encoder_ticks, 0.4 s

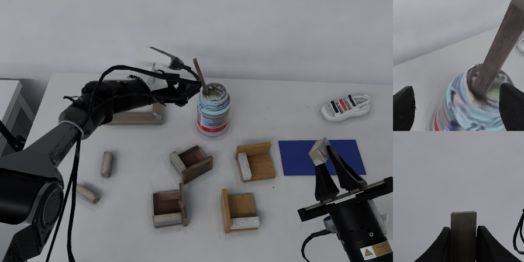R joints 48 60 -18 35 -56 106, 271 -145 297, 92 33 21, -9 70 -70, 16. L joints -8 115 -84 -87 36 84, 522 95 168, 62 -66 -42, -61 -75 27, 60. Camera -5 38 762, 56 3 -83, 6 -100 0
2596,2729,1847,2442,1408,3259,16,1953,3360,1094,1059,2453,3007,60

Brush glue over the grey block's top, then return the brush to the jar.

2598,2728,1843,2443,1405,3256,0,1953,3331,1088,1068,2470,3008,60
